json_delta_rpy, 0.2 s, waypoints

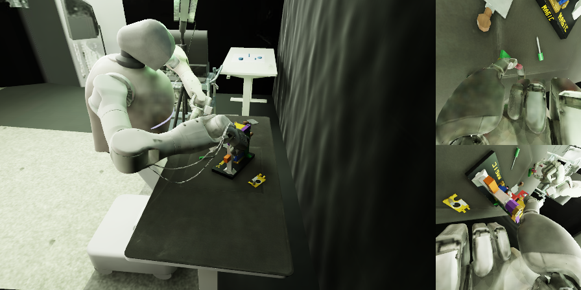R 464 -120 200, -22 54 -82, -95 6 29, 94, tips -67 -41 197, -70 -152 196, -28 -79 96, -7 -84 89, 10 -90 78. L 288 175 61, 55 -45 -70, -64 -77 0, 8, tips -39 86 189, -39 101 189, -25 77 97, -6 79 93, 13 85 83. Camera 473 -1095 816, -6 84 -53, 100 7 0

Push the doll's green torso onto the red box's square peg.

{"right": {"position": {"x": 0.0, "y": -0.3, "z": 0.4}, "grip": 1.00, "thumb": {"thumb_x": 0.2, "thumb_y": -0.9, "thumb_z": 0.2}, "index": {"index_x": 0.9, "index_y": 1.5, "index_z": 0.4}, "ring": {"ring_x": 0.0, "ring_y": -0.1, "ring_z": -0.1}}, "left": {"position": {"x": 6.0, "y": 0.4, "z": 0.0}, "rotation": {"roll": 0.3, "pitch": 0.3, "yaw": -0.5}, "grip": 0.00, "middle": {"middle_x": 0.0, "middle_y": 0.0, "middle_z": -0.1}, "ring": {"ring_x": 0.0, "ring_y": 0.0, "ring_z": 0.1}, "little": {"little_x": -0.1, "little_y": 0.2, "little_z": -0.1}}}
